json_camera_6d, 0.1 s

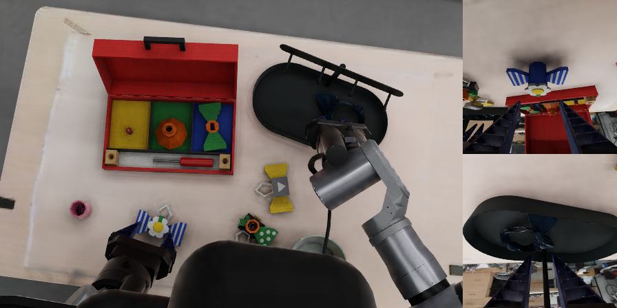R 206 -68 1188, 5 -29 96, -99 -11 2, 33. L -154 152 1133, 15 -34 93, -96 -29 5, 60. Camera 1222, 0 -18 -98
{"right": {"position": [0.206, -0.068, 1.188], "rotation": [-0.095, 0.953, 0.289, -0.994, -0.106, 0.022], "gripper": 0.033}, "left": {"position": [-0.154, 0.152, 1.133], "rotation": [-0.251, 0.894, 0.371, -0.956, -0.290, 0.051], "gripper": 0.060}}

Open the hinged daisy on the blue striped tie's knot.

{"right": {"position": [0.206, -0.068, 1.187], "rotation": [-0.094, 0.953, 0.289, -0.994, -0.105, 0.022], "gripper": 0.034}, "left": {"position": [-0.151, 0.152, 1.143], "rotation": [-0.248, 0.894, 0.372, -0.956, -0.287, 0.053], "gripper": 0.060}}
